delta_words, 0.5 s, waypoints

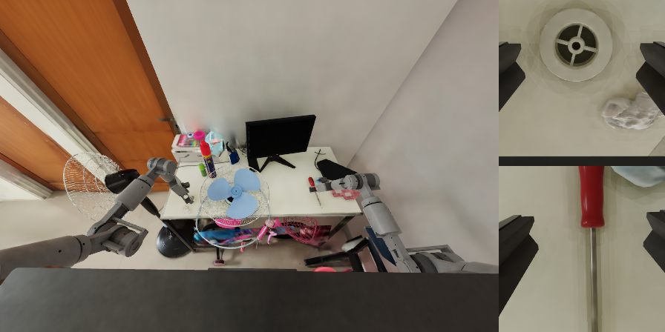R 395 857 540, 2 88 47, 99 -8 12, 65. L -367 889 509, 14 99 9, 54 0 -84, 68. Base. Camera 929, -1 76 64, 100 1 0

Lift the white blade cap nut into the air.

R right 0 tipaway 0 open 1 L right 3 down 21 away 4 open 1 B500500500
